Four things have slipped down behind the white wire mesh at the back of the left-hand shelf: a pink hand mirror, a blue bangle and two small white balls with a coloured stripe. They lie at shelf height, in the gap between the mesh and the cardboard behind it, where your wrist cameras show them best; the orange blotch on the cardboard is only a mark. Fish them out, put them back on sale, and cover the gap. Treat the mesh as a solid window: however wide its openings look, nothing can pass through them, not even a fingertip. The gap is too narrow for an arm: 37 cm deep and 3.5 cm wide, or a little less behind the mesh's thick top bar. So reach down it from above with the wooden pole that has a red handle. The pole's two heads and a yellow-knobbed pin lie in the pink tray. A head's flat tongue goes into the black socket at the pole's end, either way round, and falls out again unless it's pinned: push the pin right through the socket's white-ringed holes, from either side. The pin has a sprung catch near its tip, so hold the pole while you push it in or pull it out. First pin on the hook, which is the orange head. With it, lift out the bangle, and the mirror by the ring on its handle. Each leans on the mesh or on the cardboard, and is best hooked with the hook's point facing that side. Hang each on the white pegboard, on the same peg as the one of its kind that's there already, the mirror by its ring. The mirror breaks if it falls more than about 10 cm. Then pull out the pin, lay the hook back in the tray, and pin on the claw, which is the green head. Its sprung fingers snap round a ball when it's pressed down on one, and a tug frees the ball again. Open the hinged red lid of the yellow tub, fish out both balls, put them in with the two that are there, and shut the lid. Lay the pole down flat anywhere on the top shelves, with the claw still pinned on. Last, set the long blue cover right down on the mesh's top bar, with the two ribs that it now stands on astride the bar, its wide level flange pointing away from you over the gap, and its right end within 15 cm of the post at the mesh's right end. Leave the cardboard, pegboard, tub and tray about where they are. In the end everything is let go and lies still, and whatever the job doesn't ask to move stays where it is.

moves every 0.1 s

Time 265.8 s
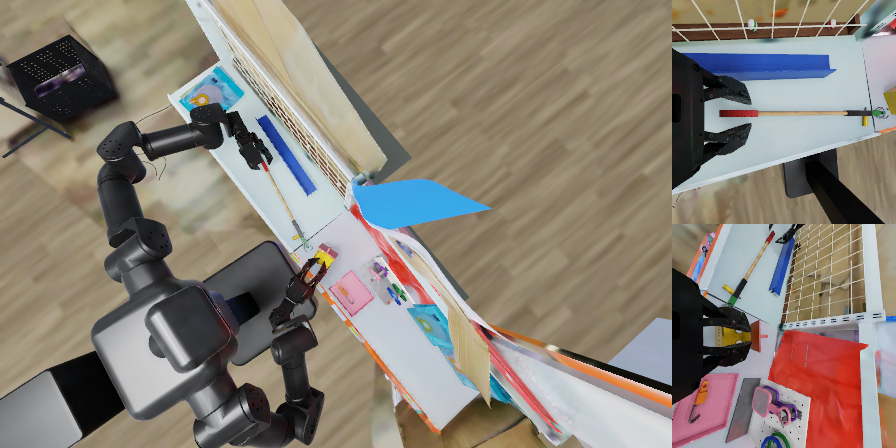C584 R487765245548556567581500442019e465740121 L427790343513596475411500455039e349701318

R499498497
hold
hold
hold
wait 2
L500506501500500500488
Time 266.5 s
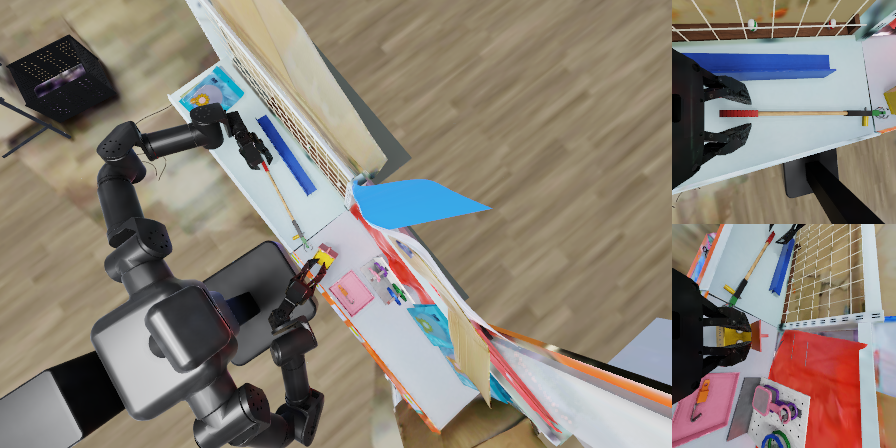C584 R487764244548556567581500442019e465739121 L427791344513596475411500455038e349701318

L500512502500500500488
L500510501500500500491
L500508501
L500508502
L500510500
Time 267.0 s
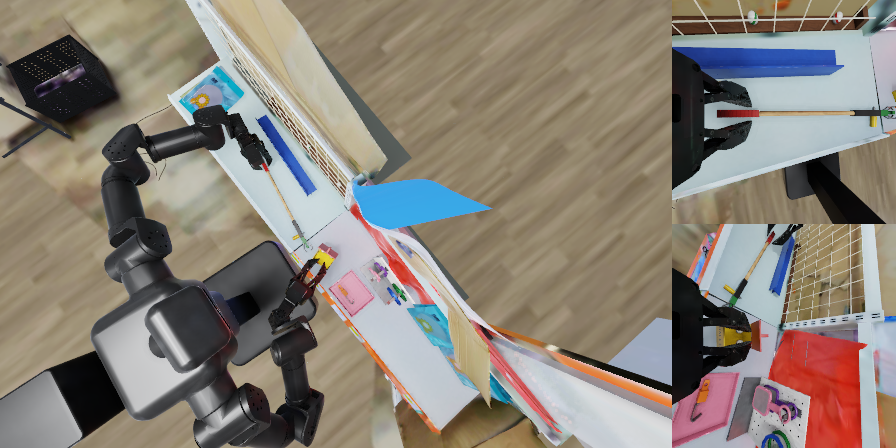C584 R487764244548556567581500442019e465739121 L427795344512596475411500455029e350704317

L501509500
L501506500
L501503500
L501502500500500500471
L501501500500500500471
